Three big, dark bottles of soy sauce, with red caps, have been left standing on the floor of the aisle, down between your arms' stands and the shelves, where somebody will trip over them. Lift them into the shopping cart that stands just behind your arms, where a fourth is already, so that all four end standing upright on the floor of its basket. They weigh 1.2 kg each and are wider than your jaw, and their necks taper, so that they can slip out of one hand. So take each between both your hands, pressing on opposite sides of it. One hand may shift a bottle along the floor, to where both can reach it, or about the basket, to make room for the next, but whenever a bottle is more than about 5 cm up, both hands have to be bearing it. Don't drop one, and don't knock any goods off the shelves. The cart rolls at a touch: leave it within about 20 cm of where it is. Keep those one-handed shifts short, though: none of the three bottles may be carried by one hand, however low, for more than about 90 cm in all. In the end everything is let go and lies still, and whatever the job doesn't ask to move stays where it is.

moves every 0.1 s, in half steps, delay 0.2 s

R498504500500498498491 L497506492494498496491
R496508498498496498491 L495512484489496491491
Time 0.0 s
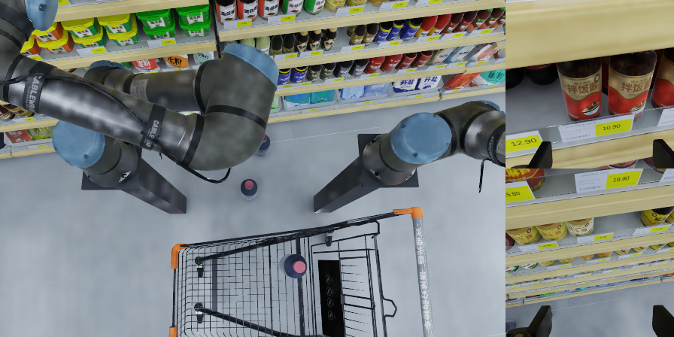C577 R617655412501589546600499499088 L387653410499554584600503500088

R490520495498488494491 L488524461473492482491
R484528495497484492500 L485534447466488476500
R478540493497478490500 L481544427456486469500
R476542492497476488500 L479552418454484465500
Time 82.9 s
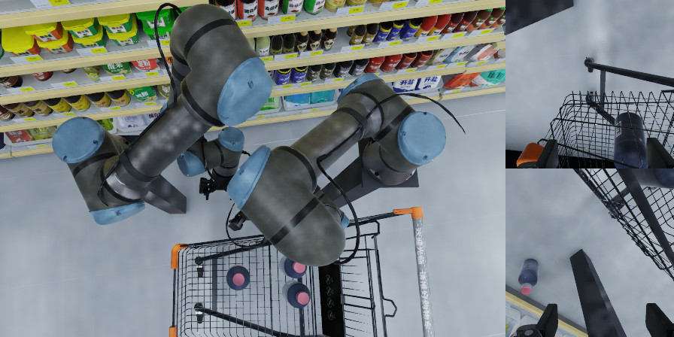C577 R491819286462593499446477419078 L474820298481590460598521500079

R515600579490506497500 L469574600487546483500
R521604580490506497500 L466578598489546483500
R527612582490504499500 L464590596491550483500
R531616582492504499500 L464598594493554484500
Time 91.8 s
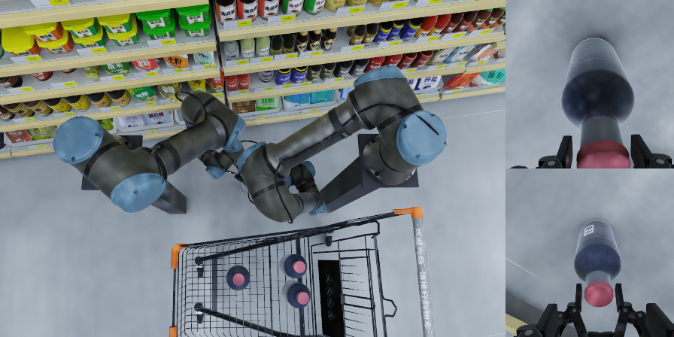C577 R514925337475595521434500425078 L503950344525594477566501576055

hold
L500502500
L500506500
L500510500
L500510500
L500506500500500500524
L500502500500500500524
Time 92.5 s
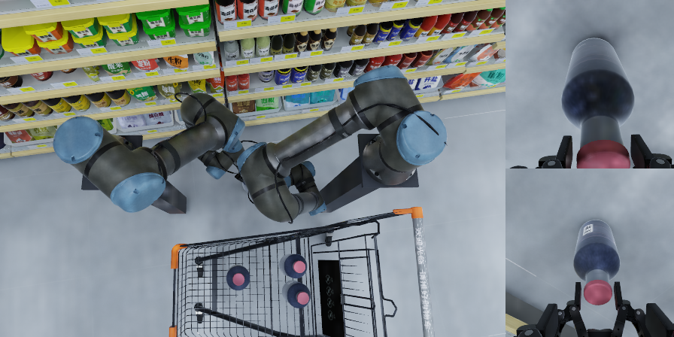C577 R514925337475595521434500425078 L503951344525594477565501576055

L500498502500500500524
L500498502500500500517
R500518500 L489502509
R500536500 L483506519
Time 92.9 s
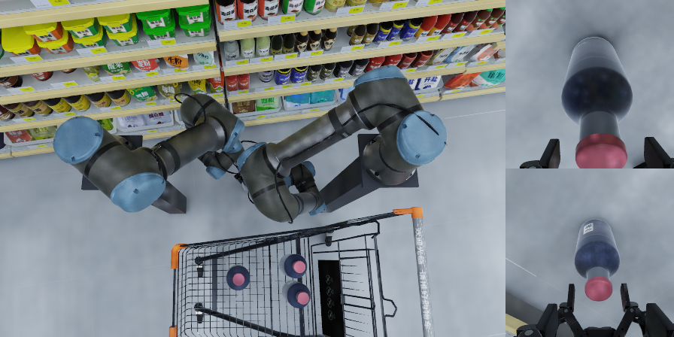C577 R514925337475595521434500425078 L503951344526594477565501576079

R498576500 L468514528502500502500
R498602502 L460520529
R498630502 L458536531
R500638502 L462548530
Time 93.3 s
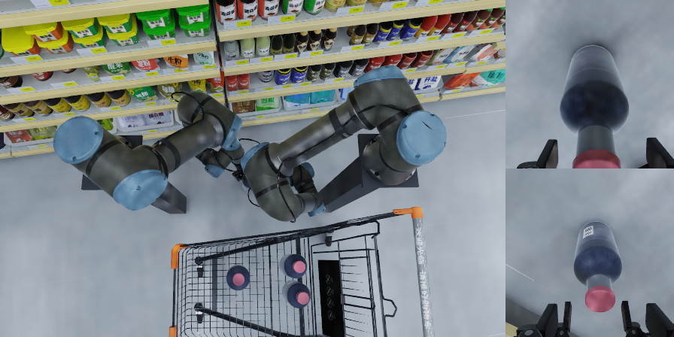C577 R513934337475595521434500425078 L500952348525594477565501576079

R498634500 L473562520
R500622500 L479566513502502502500
R500598504 L490568501
R496580504 L498568496
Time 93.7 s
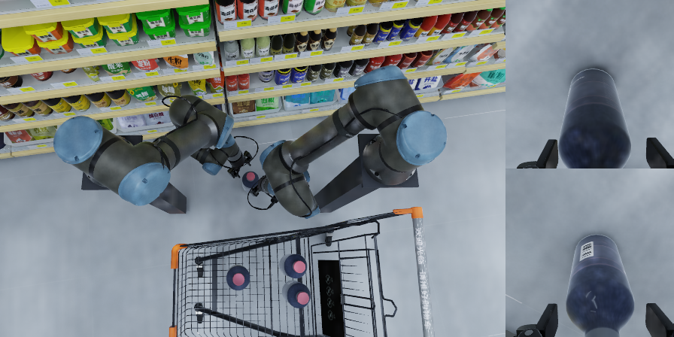C577 R513958338475595521434500425078 L494961353525594478565501576079

R491554509 L507552488
R487540511 L511540481
R485520515 L513520481
R485510511 L513512483
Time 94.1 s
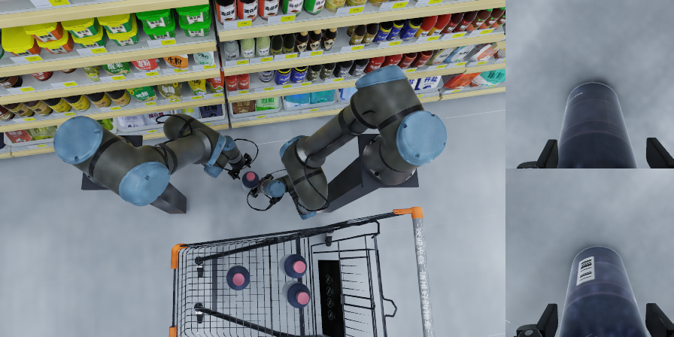C577 R512971339475595521434500425078 L494972353524595478566500575079

R491502507 L505504488
R496502502 L502502494
L498502496
L498502496
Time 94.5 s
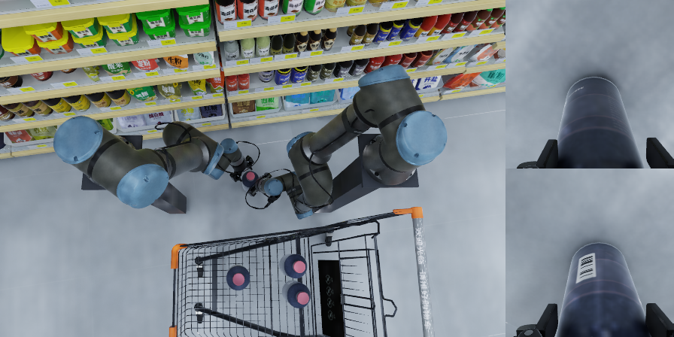C577 R510973341475595521434500425079 L496974351524595478566500575079

L498502496
hold
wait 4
R500498502
R498498502 L502498500
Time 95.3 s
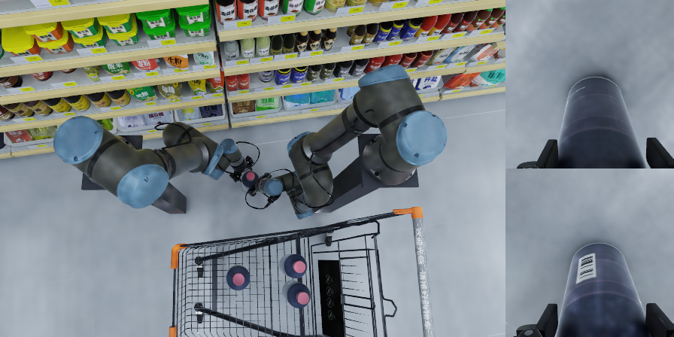C577 R510974341475595521434500425079 L496974351524595478566501575079

R496498502 L502498498
R494498502 L504498498
R494498502 L506498500
R496498502 L506496502
R494498502 L504496500
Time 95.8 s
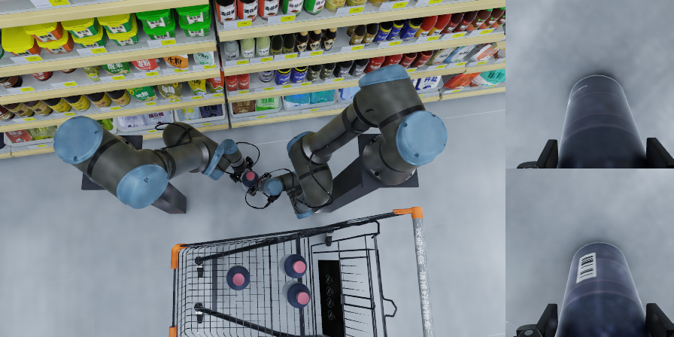C577 R510973341476595521434500425079 L496974350524595478566501575079

R494496502 L504496500
R492496501
R492496501 L502498498
R492496501
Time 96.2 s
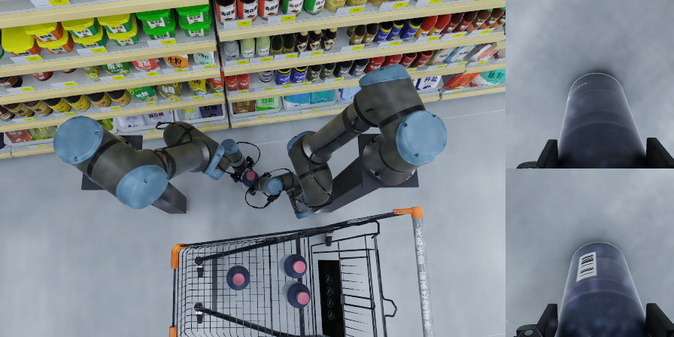C577 R510973342476595521434500425079 L497973350524595478566501575079

R494496502 L502498496
R492496501 L502498496
R492496501 L502498494
R492496501 L502498494
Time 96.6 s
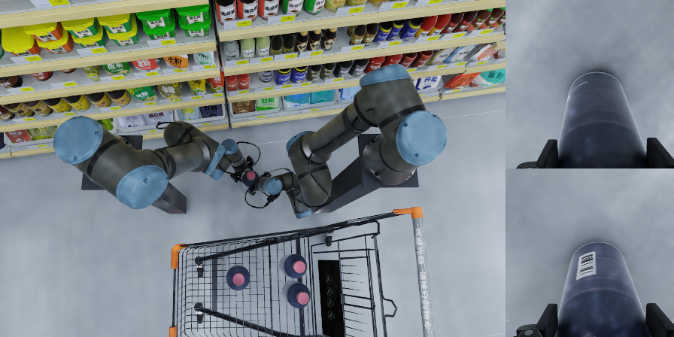C577 R510973342476595521434500425079 L497973350524595479566500575079

R492494501 L502496494
R492490501 L502494494
R492486501 L500490494
R490480501 L500484494
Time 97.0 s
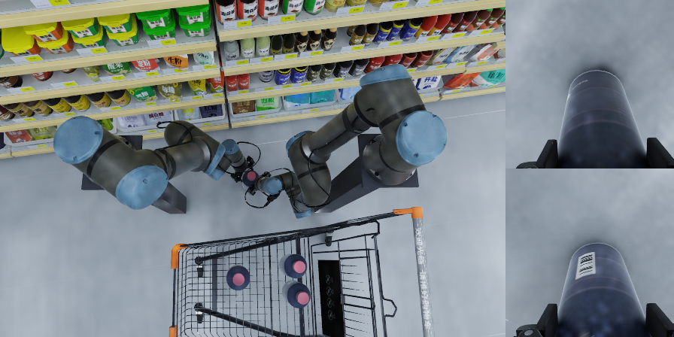C577 R509973342476595521434500425079 L497973350524595479566500575079

R490476501 L498478494
R490480503 L500484494
R492488501 L500494494
R492496501 L500500494
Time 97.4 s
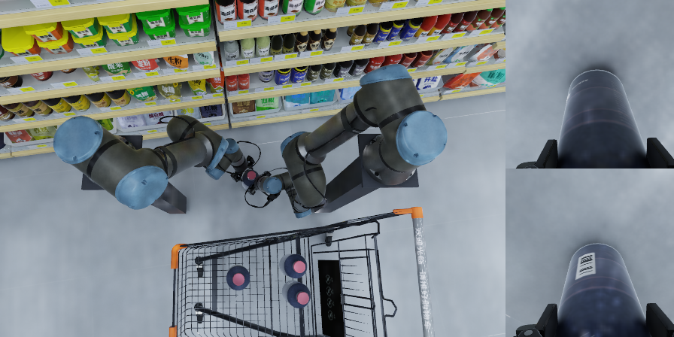C577 R509969342476595521434500425079 L497969350524595479566500575080

R490496501 L501500492
R488496501 L499500492
R490496501 L500500494
R490496501 L500500494
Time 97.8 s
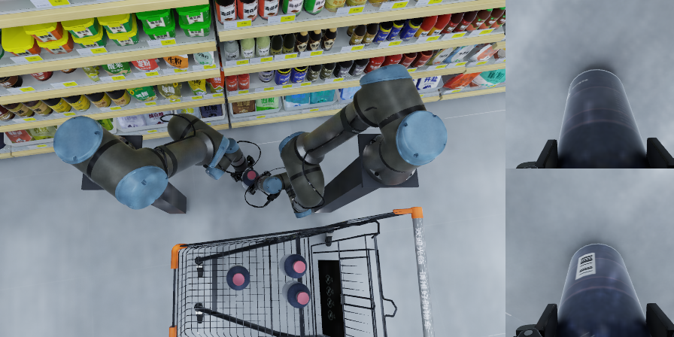C577 R509969342476595521434500425079 L497969350524595479566500575080

R490496501 L500500494
R490496501 L500500494
R490496501 L500500494
R490496501 L500500494
R492496501 L500500494
R494480504 L504484494
R498464504502504502500 L508468497498504500500
R502430506502508502500 L514434499498508500500
R505410508502512502500 L518412501498512500500
R507386509500514502500 L522390501498514500500
